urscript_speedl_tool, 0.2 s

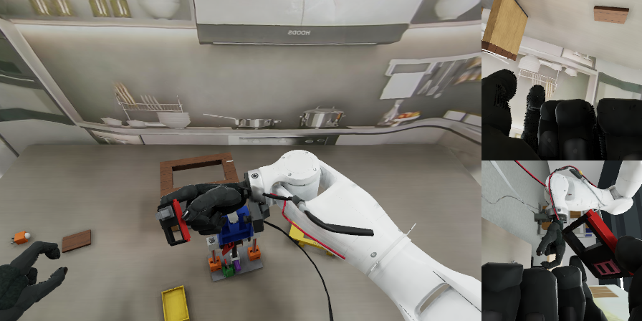R -99 393 259, -51 -44 -74, 77 -61 -16, 39, tips -27 -123 181, -23 -177 181, -15 -132 119, 0 -126 108, 13 -127 98. L -333 496 238, 66 36 66, -65 -15 74, 22, tips -9 141 186, -9 171 182, -9 142 118, 2 139 106, 16 129 87. Camera 694, 1 69 72, 100 -1 0

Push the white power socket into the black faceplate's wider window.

speedl(in_tool([0.000, 0.000, 0.000, 0.00, 0.00, 0.00]), a=5) # right
rq_move(167) # right
set_thumb([0.000, 0.000, 0.000]) # right
set_index([0.000, 0.000, 0.000]) # right
set_middle([0.000, 0.000, 0.000]) # right
set_ring([0.000, 0.000, 0.000]) # right
set_little([0.000, 0.000, 0.000]) # right
speedl(in_tool([0.072, 0.037, -0.023, -0.01, 0.18, -0.12]), a=5) # left
rq_move(193) # left
set_thumb([0.000, 0.000, 0.000]) # left
set_index([0.000, 0.000, 0.000]) # left
set_middle([0.000, 0.000, 0.000]) # left
set_ring([0.000, 0.000, 0.000]) # left
set_little([0.000, 0.000, 0.000]) # left
